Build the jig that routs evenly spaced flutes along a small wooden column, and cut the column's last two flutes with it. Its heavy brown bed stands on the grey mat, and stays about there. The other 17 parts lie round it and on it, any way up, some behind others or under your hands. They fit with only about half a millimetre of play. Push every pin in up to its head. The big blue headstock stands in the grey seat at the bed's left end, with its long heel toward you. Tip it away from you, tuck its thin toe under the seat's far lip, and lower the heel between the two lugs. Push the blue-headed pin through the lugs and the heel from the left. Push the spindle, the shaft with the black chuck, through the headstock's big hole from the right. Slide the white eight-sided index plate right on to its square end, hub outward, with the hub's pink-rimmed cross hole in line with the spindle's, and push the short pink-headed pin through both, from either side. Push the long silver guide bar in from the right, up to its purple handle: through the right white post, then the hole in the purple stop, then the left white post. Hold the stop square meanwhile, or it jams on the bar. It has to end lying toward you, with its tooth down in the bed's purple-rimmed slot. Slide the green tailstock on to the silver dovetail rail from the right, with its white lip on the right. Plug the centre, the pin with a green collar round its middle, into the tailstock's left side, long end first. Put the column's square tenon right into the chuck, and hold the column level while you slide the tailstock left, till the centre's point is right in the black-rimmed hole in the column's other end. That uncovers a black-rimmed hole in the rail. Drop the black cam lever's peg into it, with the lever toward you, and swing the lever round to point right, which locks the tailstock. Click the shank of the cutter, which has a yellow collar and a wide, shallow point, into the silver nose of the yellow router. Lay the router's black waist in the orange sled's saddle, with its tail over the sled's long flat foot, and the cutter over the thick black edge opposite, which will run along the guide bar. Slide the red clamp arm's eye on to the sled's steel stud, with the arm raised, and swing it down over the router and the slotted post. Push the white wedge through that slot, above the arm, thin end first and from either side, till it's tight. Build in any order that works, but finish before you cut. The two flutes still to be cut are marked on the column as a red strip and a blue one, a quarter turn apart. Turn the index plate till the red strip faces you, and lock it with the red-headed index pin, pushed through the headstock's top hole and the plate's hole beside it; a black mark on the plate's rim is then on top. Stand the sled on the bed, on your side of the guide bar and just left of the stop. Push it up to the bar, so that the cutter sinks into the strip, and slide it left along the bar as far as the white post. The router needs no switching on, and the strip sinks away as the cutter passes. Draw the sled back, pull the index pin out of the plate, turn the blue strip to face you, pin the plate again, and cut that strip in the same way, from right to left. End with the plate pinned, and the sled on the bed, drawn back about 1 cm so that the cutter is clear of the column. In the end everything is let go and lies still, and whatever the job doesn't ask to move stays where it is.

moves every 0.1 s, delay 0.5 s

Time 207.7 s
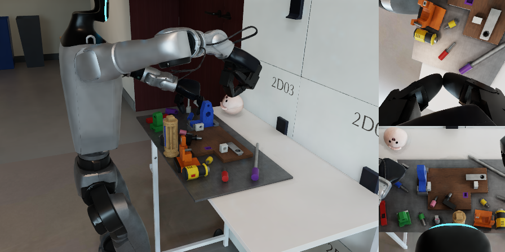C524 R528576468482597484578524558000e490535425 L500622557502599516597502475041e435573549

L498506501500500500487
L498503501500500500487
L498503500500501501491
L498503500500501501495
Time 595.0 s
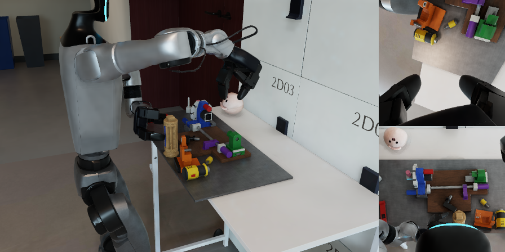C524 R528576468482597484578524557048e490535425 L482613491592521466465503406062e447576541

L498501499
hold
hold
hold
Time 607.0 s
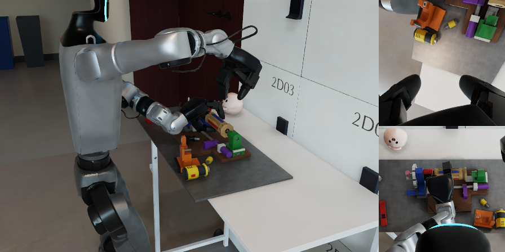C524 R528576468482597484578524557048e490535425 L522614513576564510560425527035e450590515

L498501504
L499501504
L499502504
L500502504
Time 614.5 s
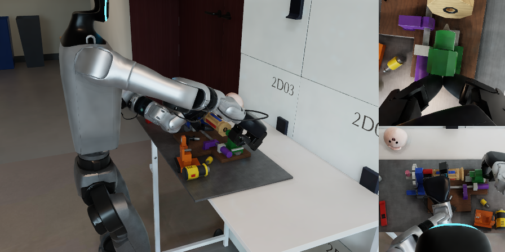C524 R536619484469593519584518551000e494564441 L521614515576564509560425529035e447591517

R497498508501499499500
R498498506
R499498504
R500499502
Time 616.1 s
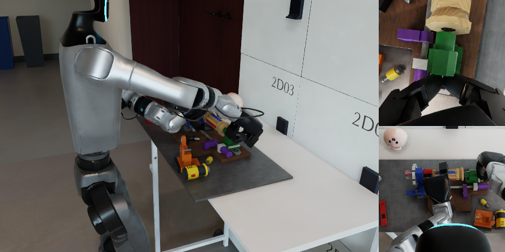C524 R534619488469593519584517552000e494565443 L521614515576564509560425529035e447591517

R498499504 L499501500502501500490
R498499504
R498499504 L500501500502499500490
R498499503
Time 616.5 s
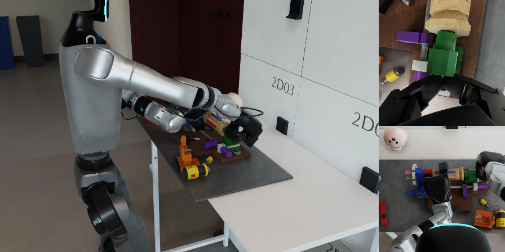C524 R534619489470593519584517551000e494565444 L521614515576564509560425529035e447591517

R498499503 L500500501500500500490
R498499503
R498500503
R498500503
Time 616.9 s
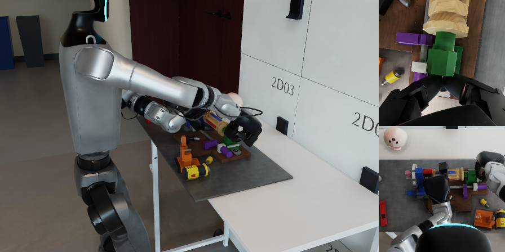C524 R534619489470593519584517551000e494565444 L521614515576564508560425529035e447591517

R499500502
R498500502
R498500502
R499500502
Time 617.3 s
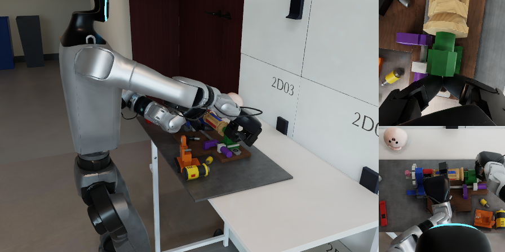C524 R534619489470594519585517551000e494565445 L521614515576564509560425528035e447591517

R499500502
R499500502
hold
L500500499500500500524
L500500499500500500524
L500500499500500500521
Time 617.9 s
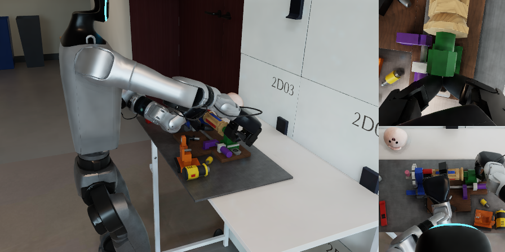C524 R534619489470594519585517551000e494565445 L520614515576564509560425528035e447591517

L502499492498502499514
L502499491498502499510
L501499493499502499507
L501499496499501499506
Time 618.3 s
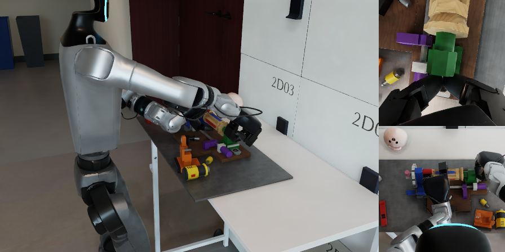C524 R534619489470594519584517551000e494565445 L520614517576565511560425528037e447591517

L501499497500501500505
L500500498500501500505
R503493492 L491492498500500500505
R507487484 L483484497500500500505
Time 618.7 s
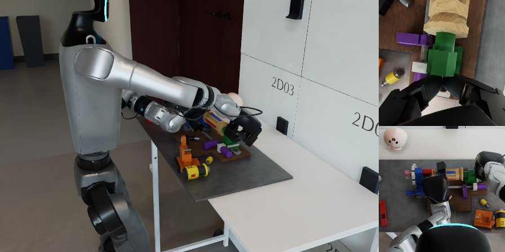C524 R534619489470593519584517551000e494565445 L520614517575565511560425529048e447591517

R510475483500500500516 L479478504500501503505
R515467481499502499516 L481477511500503507500
R515466482498503499515 L484479515500503508500
R506467486496500495521 L482476521500504513500
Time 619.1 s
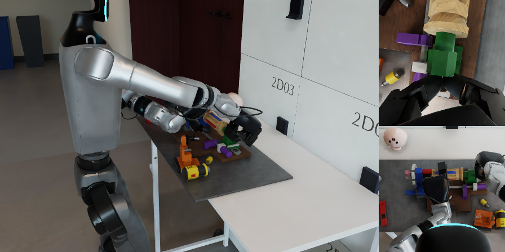C524 R533619489469593519584517551000e494563444 L520614516576565510560425529049e446591519

R498467491494498491518 L480472529500504516500
R490472495492495488522 L478471533500504518500
R487479497491494486518 L478476527497505518500
R490485496492495487515 L483481522498504514500
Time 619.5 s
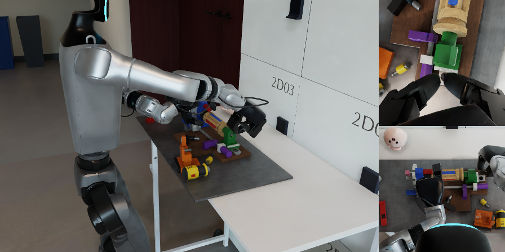C524 R536609487468593520582516555005e495559440 L513609519572569509565429528050e442590526

R491487496493496486518 L483481523498503513500
R491489497493496485516 L484479525498503514500
R492491496494496486513 L486478525499503512500
R492494497494496486517 L487477523499504511500
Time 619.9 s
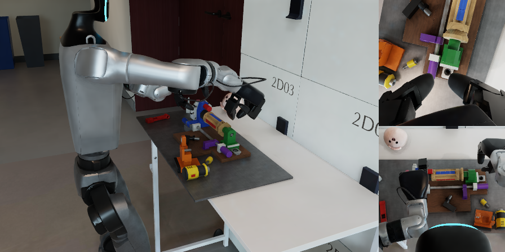C524 R533598488475596514579511561019e496552437 L506600529558581507578442523050e440581541

R491497498493495485515 L486476524499504512500
R493498498494496486513 L488476525499503510500
R493501498494496485517 L488476523499504511500
R492504500494495484515 L488475526499504512500
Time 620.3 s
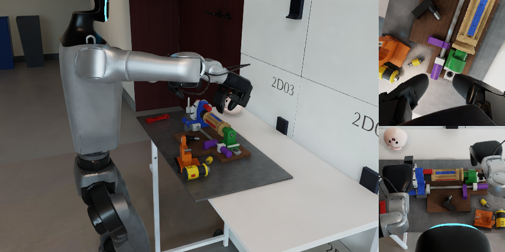C524 R526593491487599506572505569030e496548437 L499594539541591505589459520050e435567551

R493504499495496485512 L489475527500502510500
R492504500495495484517 L496483516500501505500
R489505501494493482515 L501489507
R485507504493491480520 L503491506
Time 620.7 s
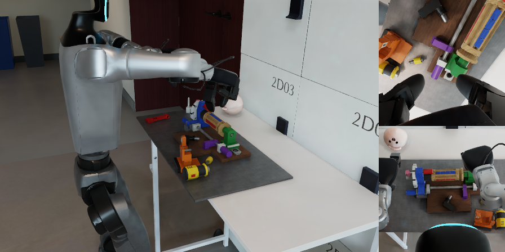C524 R520592493500600499565501576041e496547439 L493589546526597502595474516050e427554555

R486507503494491479517 L503491506501498497500
R489509503494490481521 L503491507501498496500
R496505498496496485517 L503491507501498496500
R495507499496497485514 L502493505501499497500
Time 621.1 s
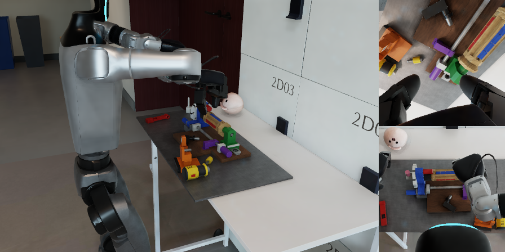C524 R513594496515599493555497583051e496548444 L489584552513599500598487512050e422546555

R489515501496495482512e492546502 L501496504
R482522506496492477510e487555508 L500498502
R480527507498490475508e482554510
R478530507497487475507
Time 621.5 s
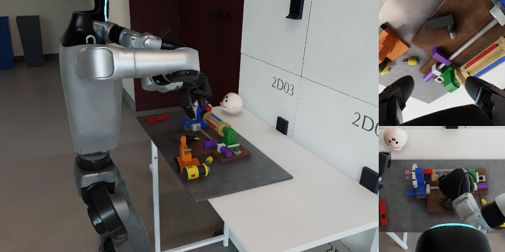C524 R504598500535593490538496592067e495552454 L490583553514599501598486512050e422546555

R483527506498488479506
R497514500499494487506e491523493
R499514498499497492505e493522487
R497512500500497493505
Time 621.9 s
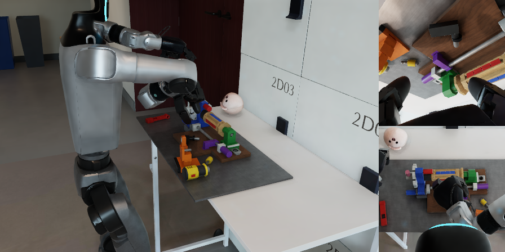C524 R500605502548587485532499595073e492561458 L490582553516599501598484512050e421546555

R495512504500496493505
R497511501500497494505
R497511498499497496505e493514491
R497510497500498497505e494514490
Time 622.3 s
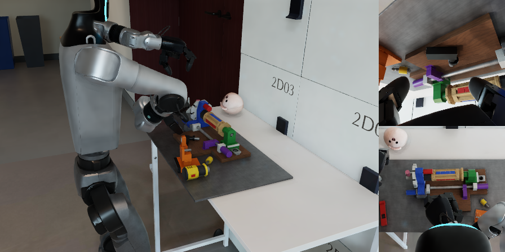C524 R494612504563577488521498598074e487572461 L490582554516599501598484512050e421546555

R497508499500498497505
R498507501501498496505
R497509499500498497505
R498508498500498498505
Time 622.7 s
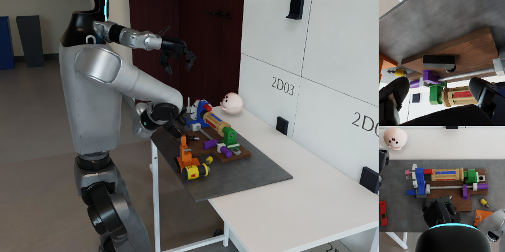C524 R492616505569572490516499599074e484577459 L490582554516599501598484512050e421546555

R499505496500499499505
R500504495500500500505
R500504495500501501505
R499504495501501501505
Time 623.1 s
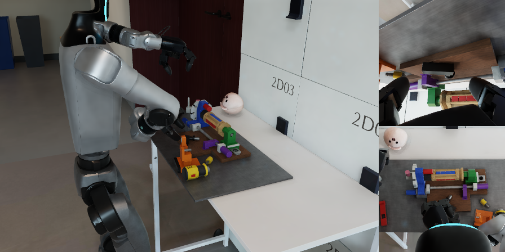C524 R491618506571569491514499599074e482580458 L490582554516599501598484512050e421546555

R500504495501501500505
R500503496501500500505
R500501498501499500505
R499500499500499500505
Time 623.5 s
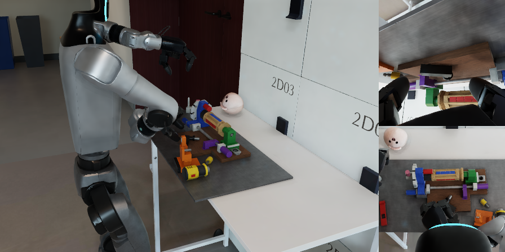C524 R491619507573568492512499599074e482581458 L490582554516599501598484512050e421546555

hold
hold
hold
hold
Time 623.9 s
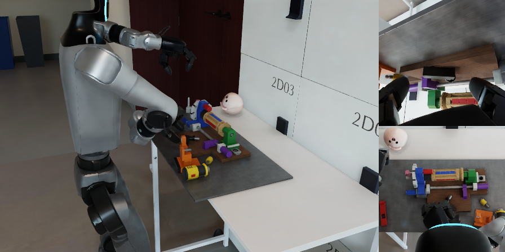C524 R491620506573568491513499599074e481581458 L490582554516599501598484512050e421546555

R505503501
R509505501
R510507499499502501500
R510506498500503501500
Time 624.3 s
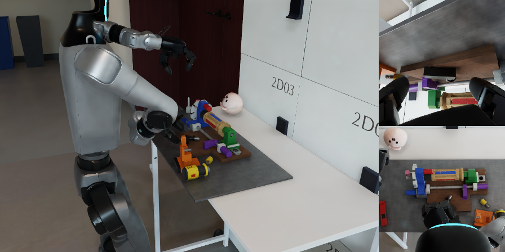C524 R491620505572568492512499599074e482581457 L490582554516599501598484512050e421546555

R509506499
R508506499
R509506499
R509506498
R508505498e497506491
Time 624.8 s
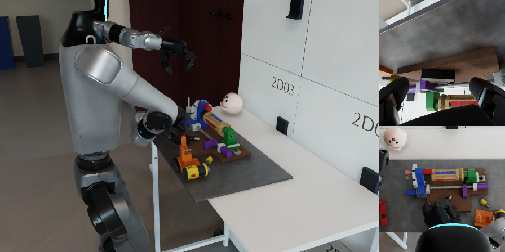C524 R493621506572569493511499599075e481582456 L490582554516599501598484512050e421546555

R506503498499502500487e498505493
R504500501500501499487
R503498502500500499491
R502499501500500500495
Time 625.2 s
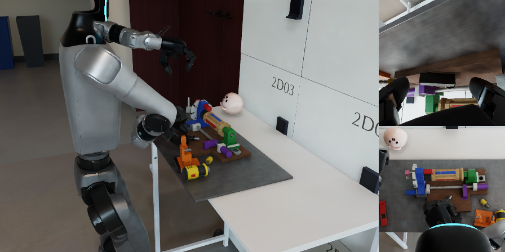C524 R494623506572569493511498599075e481583455 L490582554516599501598484512050e421546555

hold
hold
hold
R501499500500501500460
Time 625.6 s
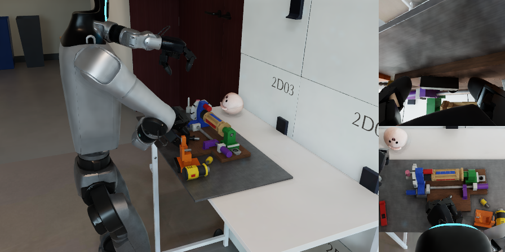C524 R496624505572569491513500599067e480584453 L490582554516599501598484512050e421546555

R500500500500501500460
R500500500500500500460
R500500500500500500460
R500500500500500500460
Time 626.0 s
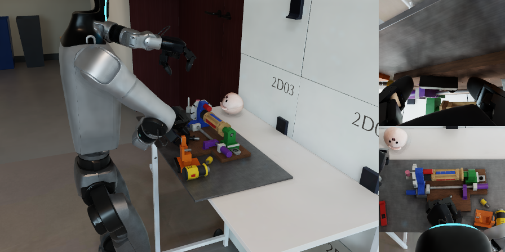C524 R496624505572569491513499599067e480584453 L490582554516599501598484512050e421546555

R500500500500500500460
R500500499
R500500500
hold
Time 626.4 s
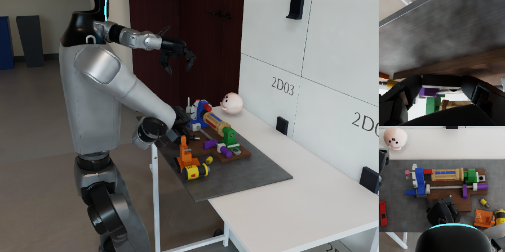C524 R496624505572569491513499599046e480584453 L490582554516599501598484512050e421546555

hold
R500489500
R500477499
R503466498504501505490
R506463495507503512490
R511461492510506518490
R512459493512508521490
R512462493512508521490
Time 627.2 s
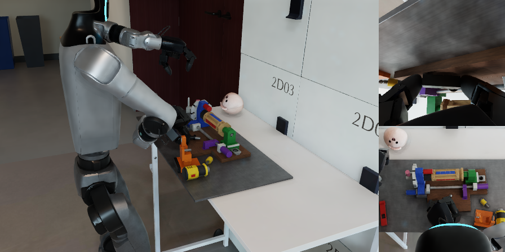C524 R497621505572568490514500599046e483581453 L490582554516599501598484512050e421546555

R512465494513507521490
R513472494513507521490
R515476494513507520490
R515484495513507520490
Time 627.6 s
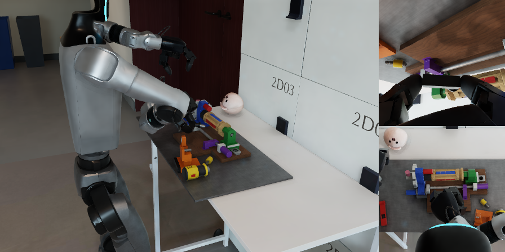C524 R501609502563577491519495598046e490573449 L490582554516599501598484512050e421546555

R516488495513507519490
R511491499510504512490
R511491499509504510490
R511492498508504510490
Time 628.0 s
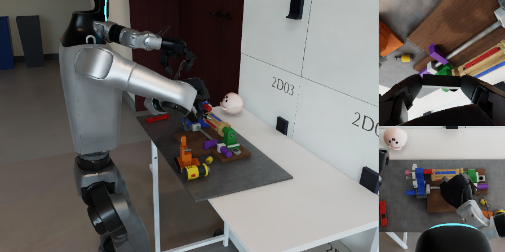C524 R506600498541591497532489594046e493566440 L490582554516599501598484512050e421546555

R514494495508505511490
R511493498506504507490
R510493499506503505490
R510493498506504505490
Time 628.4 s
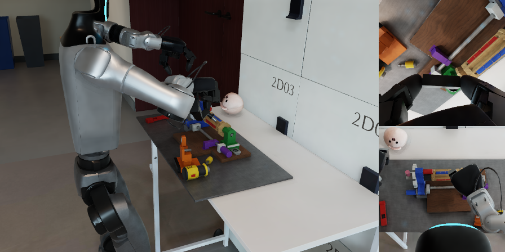C524 R510598496521598505541486590046e492566432 L490582554516599501598484512050e421546555

R511494496506504507490
R511494496507504507490
R511494497506504506490
R508494499505503503490
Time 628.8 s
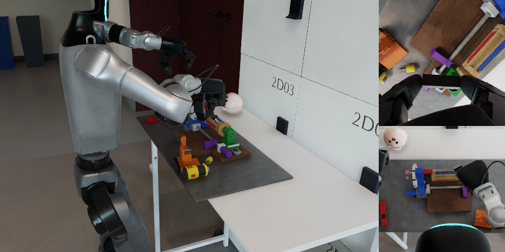C524 R513597494510599510547486587046e491567429 L490582554516599501598484512050e421546555

R506493500503502500490
R504494500
R504494500
R504494500
